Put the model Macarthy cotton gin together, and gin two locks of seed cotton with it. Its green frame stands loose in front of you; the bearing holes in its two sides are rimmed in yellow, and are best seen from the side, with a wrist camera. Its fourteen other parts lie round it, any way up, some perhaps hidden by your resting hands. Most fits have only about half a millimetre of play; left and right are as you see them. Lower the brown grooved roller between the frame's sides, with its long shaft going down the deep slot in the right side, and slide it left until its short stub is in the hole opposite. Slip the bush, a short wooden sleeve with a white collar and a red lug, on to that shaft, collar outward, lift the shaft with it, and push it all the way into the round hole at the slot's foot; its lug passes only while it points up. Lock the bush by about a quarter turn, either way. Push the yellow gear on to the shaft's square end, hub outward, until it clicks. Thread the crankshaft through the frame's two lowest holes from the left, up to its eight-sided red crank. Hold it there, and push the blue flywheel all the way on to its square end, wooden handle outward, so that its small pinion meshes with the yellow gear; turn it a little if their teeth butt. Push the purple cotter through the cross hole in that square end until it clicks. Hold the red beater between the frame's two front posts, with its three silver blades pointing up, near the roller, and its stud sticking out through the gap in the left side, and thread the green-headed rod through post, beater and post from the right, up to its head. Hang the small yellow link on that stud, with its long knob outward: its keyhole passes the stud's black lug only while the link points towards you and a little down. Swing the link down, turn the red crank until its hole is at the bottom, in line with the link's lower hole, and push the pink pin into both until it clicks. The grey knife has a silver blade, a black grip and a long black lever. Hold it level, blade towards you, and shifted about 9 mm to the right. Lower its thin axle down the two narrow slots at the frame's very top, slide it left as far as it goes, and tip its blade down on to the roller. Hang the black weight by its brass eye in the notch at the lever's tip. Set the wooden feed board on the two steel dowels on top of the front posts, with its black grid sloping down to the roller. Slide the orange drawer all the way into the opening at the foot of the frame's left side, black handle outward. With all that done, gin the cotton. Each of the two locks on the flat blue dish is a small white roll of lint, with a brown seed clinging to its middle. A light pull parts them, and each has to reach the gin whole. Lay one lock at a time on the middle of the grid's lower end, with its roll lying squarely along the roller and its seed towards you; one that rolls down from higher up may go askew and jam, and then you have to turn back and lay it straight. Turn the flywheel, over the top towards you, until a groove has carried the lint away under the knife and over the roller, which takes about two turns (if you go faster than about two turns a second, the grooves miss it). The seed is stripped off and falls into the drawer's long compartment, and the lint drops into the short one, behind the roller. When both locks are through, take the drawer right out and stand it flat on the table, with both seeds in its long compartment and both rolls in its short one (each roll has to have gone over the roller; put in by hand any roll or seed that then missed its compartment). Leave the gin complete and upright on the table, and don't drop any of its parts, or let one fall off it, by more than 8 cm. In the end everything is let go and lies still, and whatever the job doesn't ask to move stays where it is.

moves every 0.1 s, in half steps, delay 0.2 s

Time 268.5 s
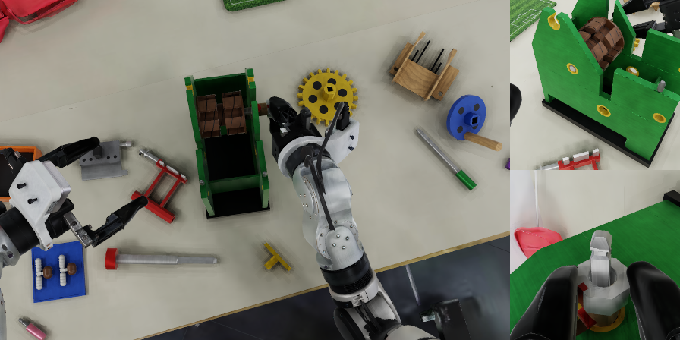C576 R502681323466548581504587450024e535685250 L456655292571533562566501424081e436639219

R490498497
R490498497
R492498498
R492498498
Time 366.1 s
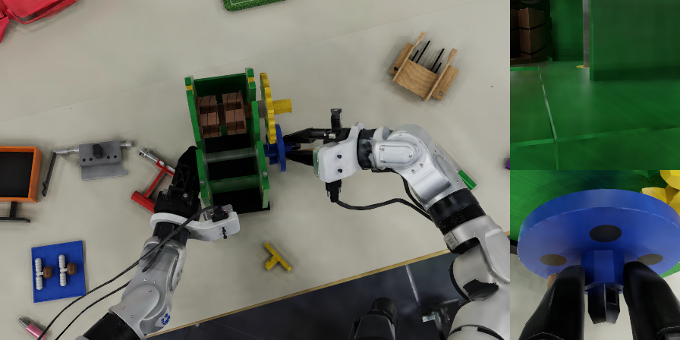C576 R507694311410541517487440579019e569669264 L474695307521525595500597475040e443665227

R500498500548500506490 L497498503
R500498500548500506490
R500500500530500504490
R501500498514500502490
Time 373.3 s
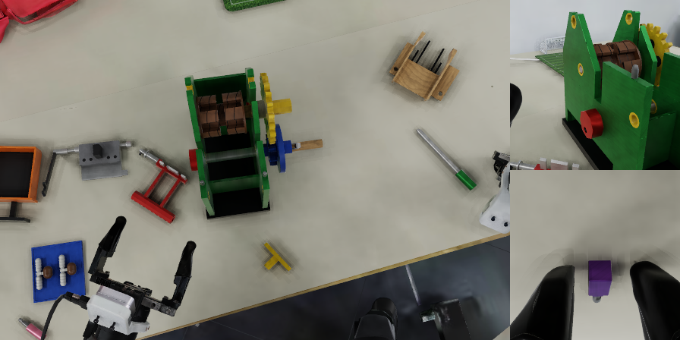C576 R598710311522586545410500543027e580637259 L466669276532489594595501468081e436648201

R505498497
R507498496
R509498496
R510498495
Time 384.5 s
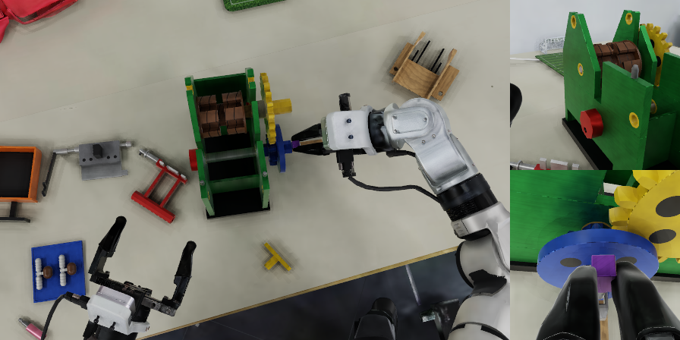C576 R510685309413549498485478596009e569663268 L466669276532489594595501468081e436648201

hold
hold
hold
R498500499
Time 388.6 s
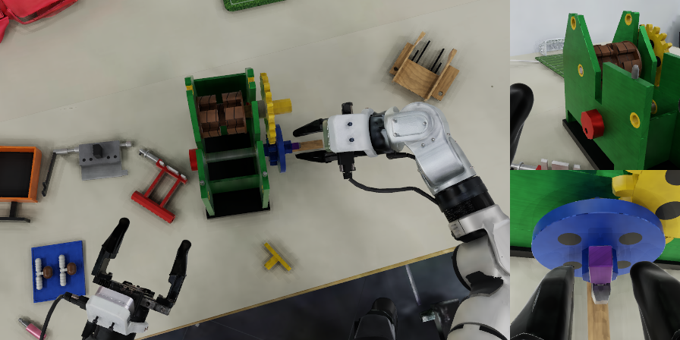C576 R514687311413550500486476596028e570665266 L465668275536487592593506465055e436649201

R538462484488510536540 L495478482531524530500
R529462487488512540540 L495484482529522531500
R524464488488514540540 L499496481526520534500
R524464488489516538521 L503504482525520536500
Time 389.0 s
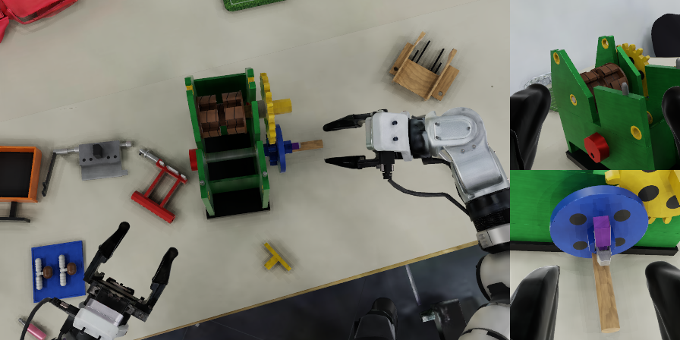C576 R522682308406534503496481598060e576665261 L464664272552478582584528454053e436650202

R524462488491518537509 L506516485522520540500
R526460489491520537500 L509522490519518543500
R528460489492522535500 L511534497516516544500
R528458489492522535500 L514542502516516544500
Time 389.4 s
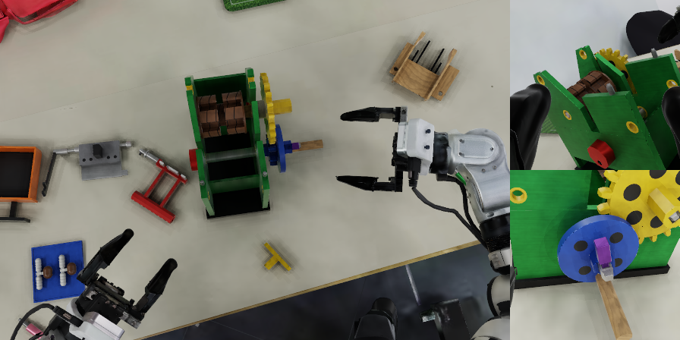C576 R526677306402513511510489599080e580668255 L466666270566481572570551450053e436654204

R529460487492522535500 L516548511516514544500
R529460487492524535500 L516552517515512544500
R517472490495516524500 L513552520516512544500
R507484496499508512500 L508550523516512544500e516544532
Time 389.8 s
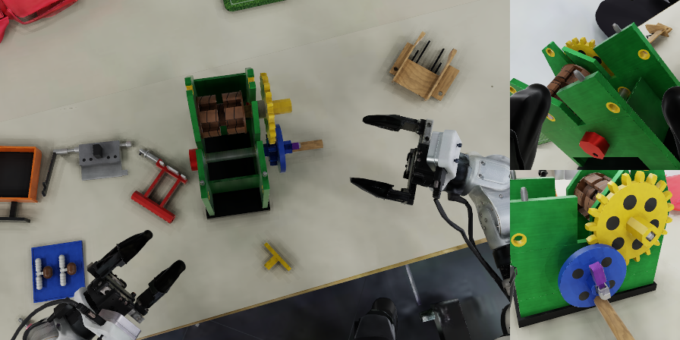C576 R531672304403495525526499597080e584669248 L469674271577492563549571450053e438660207

R502494501 L502544521519514543500e517538536
L496534520521514541500
R502504499 L491524516522516540500
R502504499 L488520511521518537500
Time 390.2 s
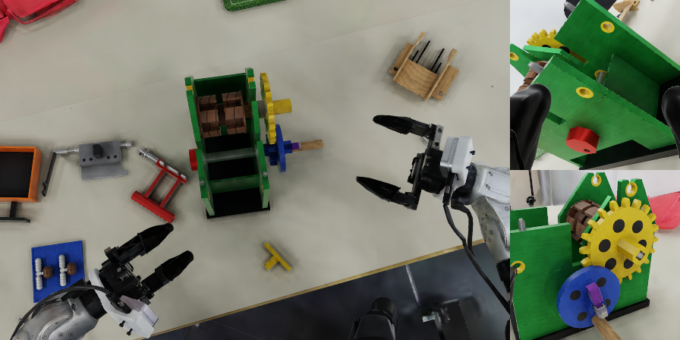C576 R532669303405490528529500596080e585670245 L472681275582504557528584454053e440666213

R502504499 L485512508521520535500
L488508505519518537500
L487506501512514522500
L487500501513520518500e485424546
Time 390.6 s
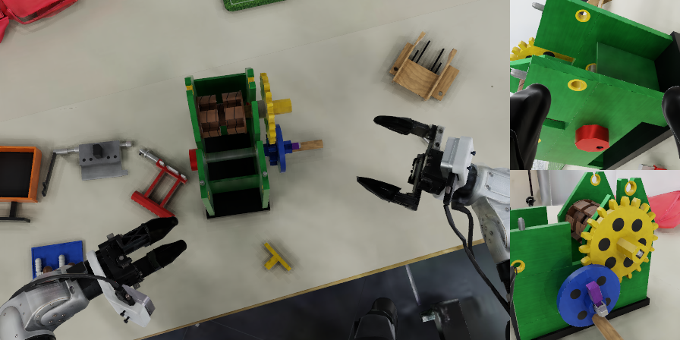C576 R532669303405490529529500596080e585670244 L470684277586516549503593464053e441666222

L486506498514526525500e491424552
L477516491511530534500
L474512488510530536500
L477506491510528536500
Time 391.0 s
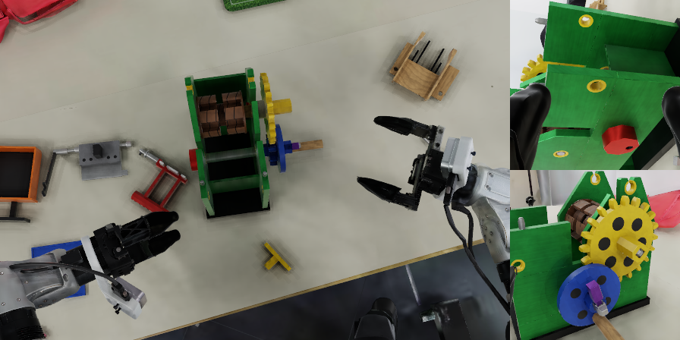C576 R532670303405490529529501596080e585670244 L469681279589524539484596479053e440656230

L479500494510530536500
L479496494510530536500
L477498491508530538500
L479500492507530535500
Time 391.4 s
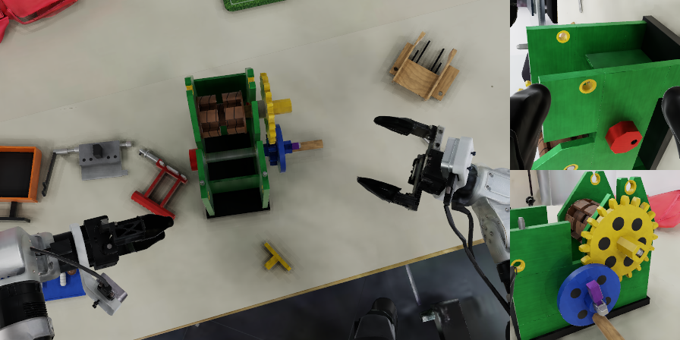C576 R532670303405490529529501596080e585670244 L466680279588540525461592491053e441648235

L477504493504528537500
L474508495502526536500
L474508497504526538500
L473510501503526540500
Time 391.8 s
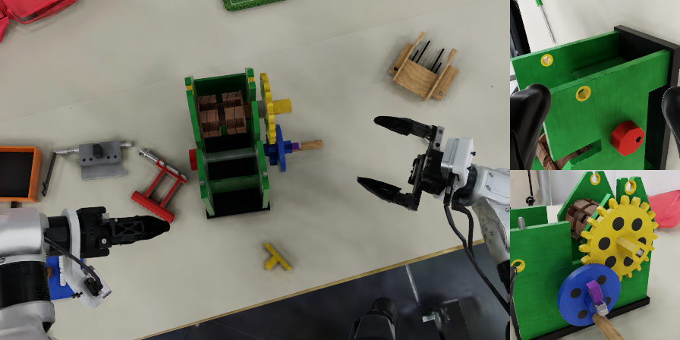C576 R532670303405490529529501596080e585670244 L464679278583554513445583503053e443641238

L472512502505524541500
L471516508505522541500
L469518512507522541500
L470520518509522542500
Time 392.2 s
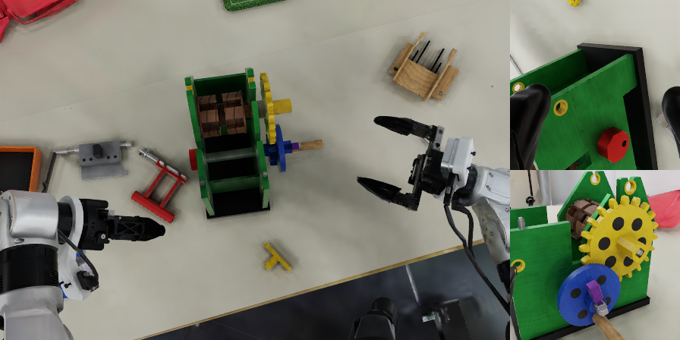C576 R532670303405490529529501596080e585670244 L460681278568573501428567516053e447635242

L469520522513520543500
L471520529515520544500
L474520534517520542500
L476520541519520541500
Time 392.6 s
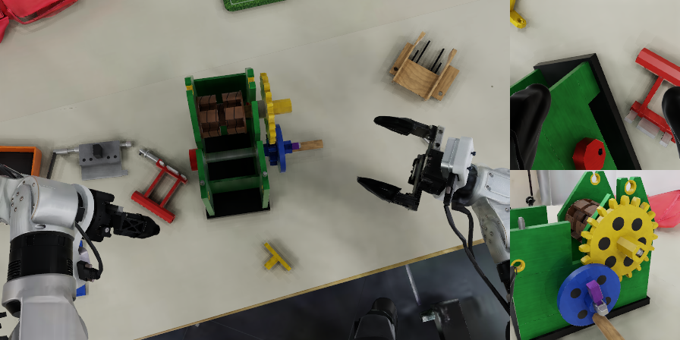C576 R532670303405490529529501596080e585670244 L456685281548587497417547530053e450633244

L479518546521518541500
L484514549523518538500e524486517
L488508549522514531500e525484515
L492504541518510524500
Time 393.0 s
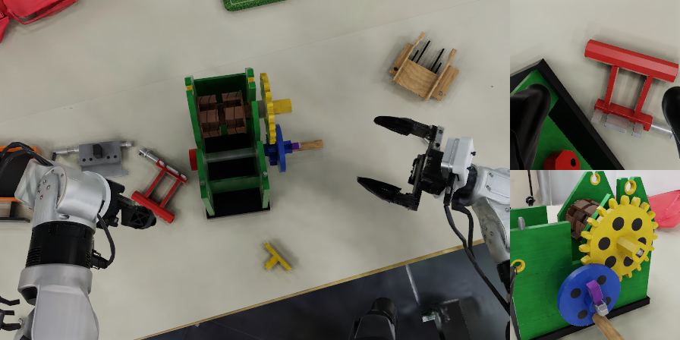C576 R532670303405490529529501596080e585670244 L453690287526597502413522544053e452632247

L490502526512504516500
L493498525511504513500
L493496525511504512500
L495496526513504512500
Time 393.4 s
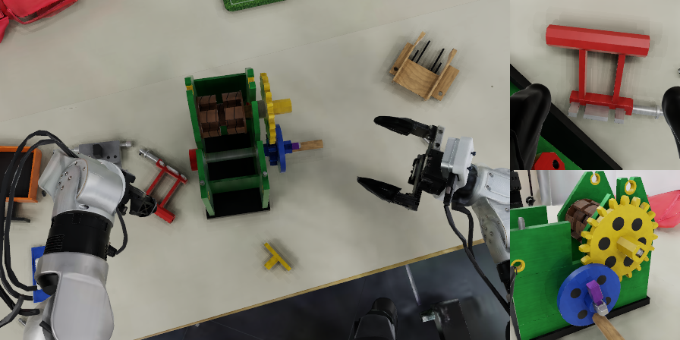C576 R532670303405490529529501596080e585670244 L453692291516598507414510550053e455631249

L495496526513504512500e515486506
L499496525511506512500e519486507
L491496524511504513500
L489494518510500509500
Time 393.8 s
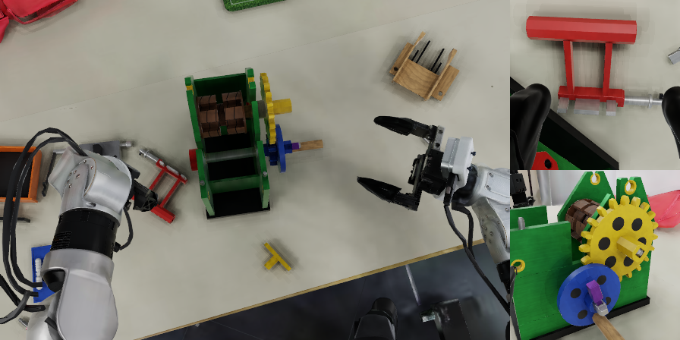C576 R532670303405490529529501596080e585670244 L454693294511599511416503554053e456631249

L492490514507500506500
L493490510505498504500
L492488512505498504500
L492486512505498504500
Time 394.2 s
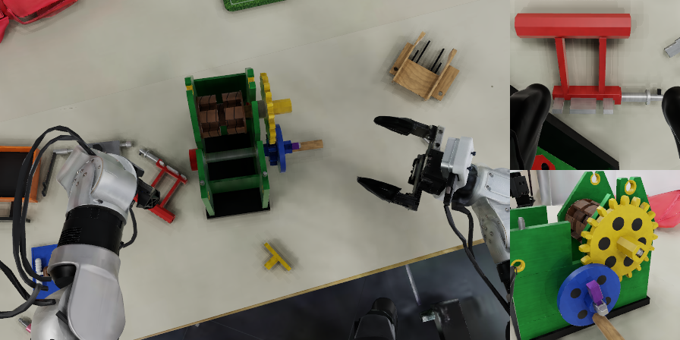C576 R532670303405490529529501596080e585670244 L453694295508599513417500555053e457630250

L492486512505498504500
L493490509
L496494505
L499496504
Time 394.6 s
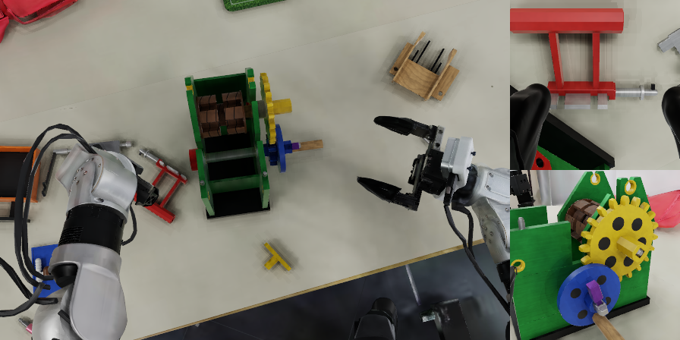C576 R532670303405490529529501596080e585670244 L452692296507599514416498555053e458630250

hold
hold
hold
hold
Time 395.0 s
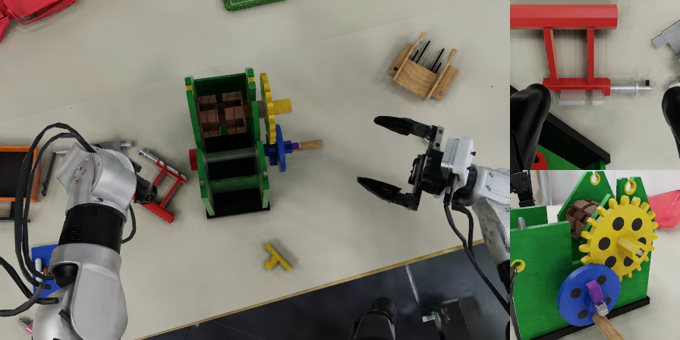C576 R532670303405490529529501596080e585670244 L452692297506599515416497554053e458630250

L511518497498500499500
L523536492496498499500
L532550490493498496500
L532552488493498496500
L523536494
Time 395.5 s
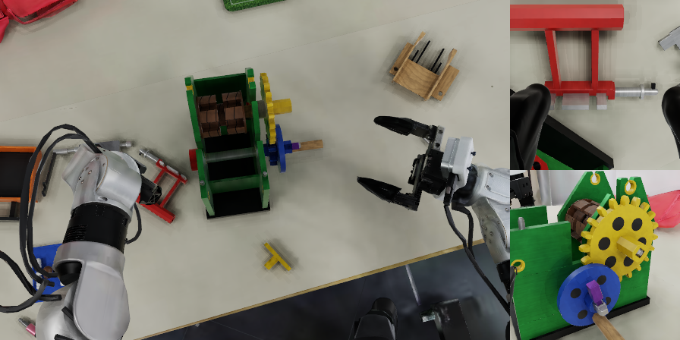C576 R532670303405490529529501596081e585670244 L454695297506599514416497554053e458631251

L511530499
L509532498
L506532500
L504524501
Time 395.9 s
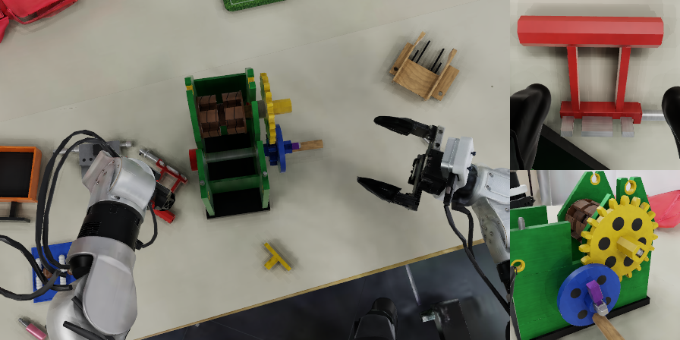C576 R532670303405490529529501596081e585670244 L457702296507599512416499554053e459634252

L504518501
L504518501
L504518501
L504514499
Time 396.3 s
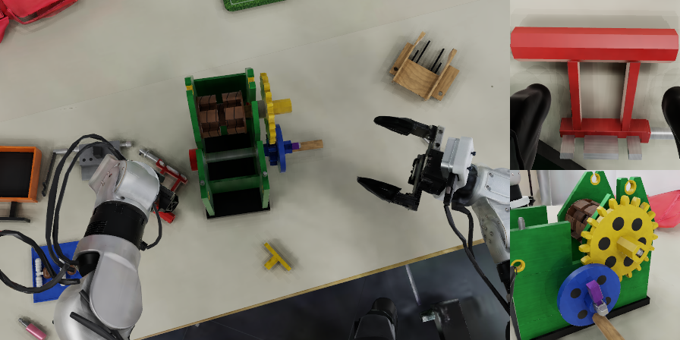C576 R532670303405490529529501596081e585670244 L458706296507599512416499554053e460637253

L502514499
L502516499
L502514499
L502508499
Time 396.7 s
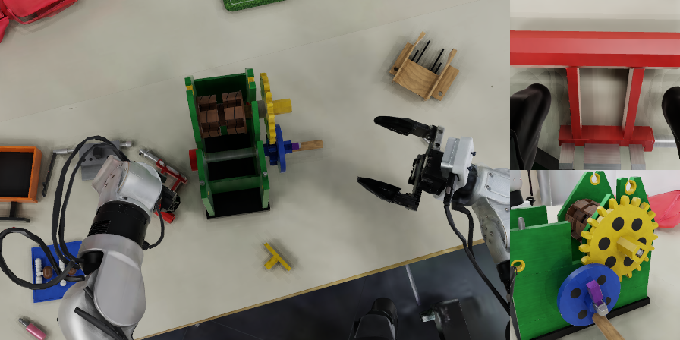C576 R532670303405490529529501596081e585670244 L458708296507599512416499554053e460639253

L502504499
L503506497
L501506496
L501506496
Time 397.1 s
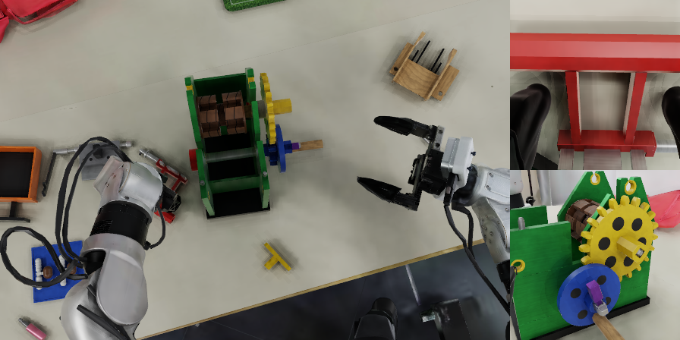C576 R532670303405490529529501596081e585670244 L458709297507599512416499554053e460640254

L501502498
hold
hold
hold
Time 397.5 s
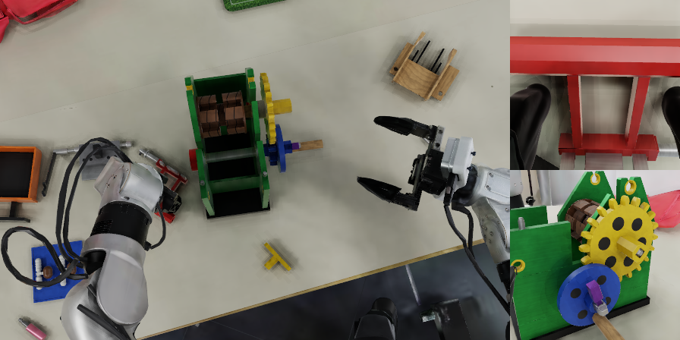C576 R532670303405490529529501596081e585670244 L458709296507599512416500554053e460640254

hold
L500500500498500499460
L500500500498500499460
L498500499499500502460
L499502498499500502466
L501502496498500501466
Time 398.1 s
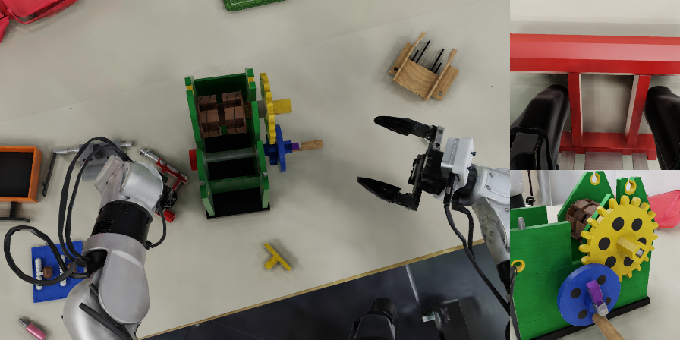C576 R532670303405490529529501596081e585670244 L459709297508599512415501553035e461640254

L501500498498500499466
L499490498
L499482498
L500458500
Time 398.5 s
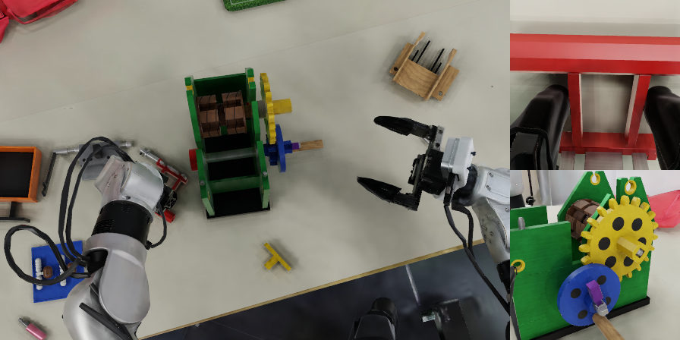C576 R532670303405490529529501596081e585670244 L459709296508599512415500553035e461639254

L501440502
L502456501
L501482498
hold
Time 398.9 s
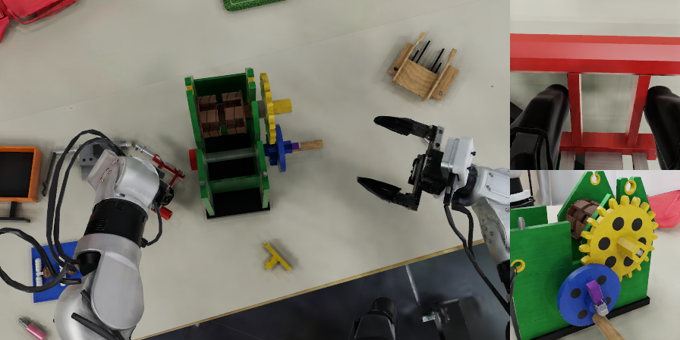C576 R532670303405490529529501596081e585670244 L458702297508599512415500553035e460636253

L499496502
L499496504
L499496504
L499496504
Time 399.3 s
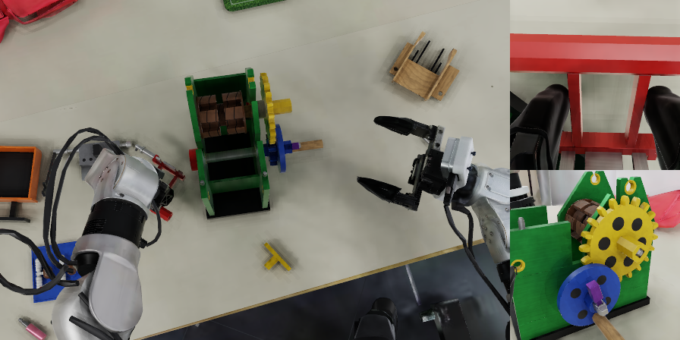C576 R532670303405490529529501596081e585670244 L459701296508599511415501553035e460635253

L499496504
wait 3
L502500484503490488490
L504504466505480476490
L518506453506476466490
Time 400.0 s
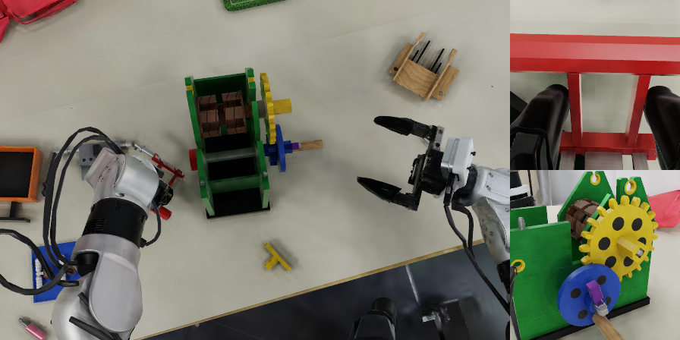C576 R532670303405490529529501596081e585670244 L458701296508599512415500553035e459634252

L528506454508476465490
L527502456509472469490
L527500458510470472490
L529500458507466475490
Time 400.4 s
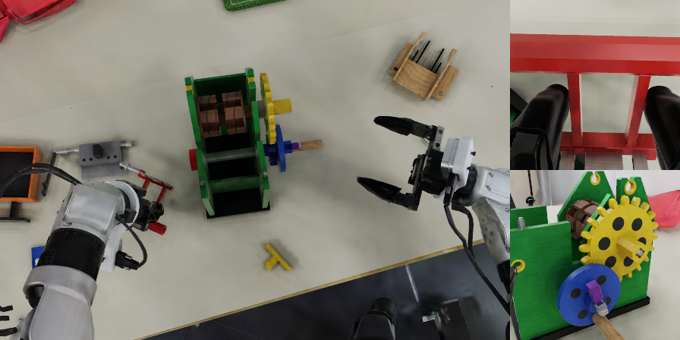C576 R532670303405490529529501596081e585670244 L455700288519596521407511536035e448632242

L531502459504466478490
L530502454499464483490
L528504452496462486490
L530506446490462493490
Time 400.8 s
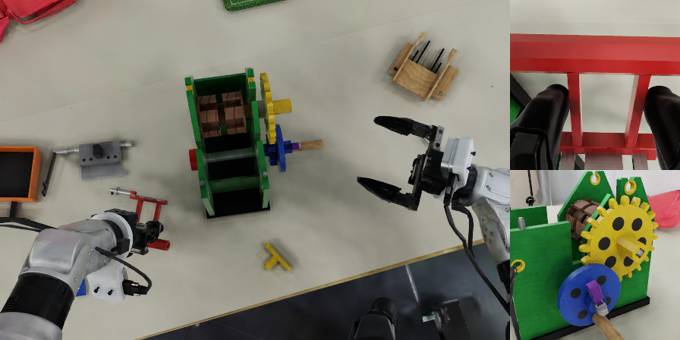C576 R532670303405490529529501596081e585670244 L456700281522593530403518515035e441631232

L527506443486462498490
L523506442481466507490
L520504443482468513490
L519506441479472517490
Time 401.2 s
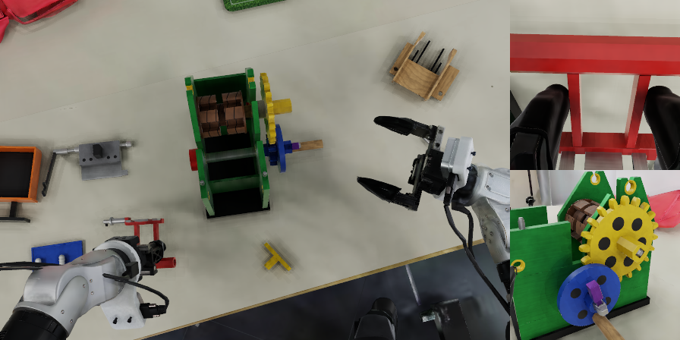C576 R532670303405490529529501596081e585670244 L456701272512595529402516491035e439631225

L518510443479476517490
L517510457482484512490
L514518473488490505490e497516503
L513524483492494500490e496520505
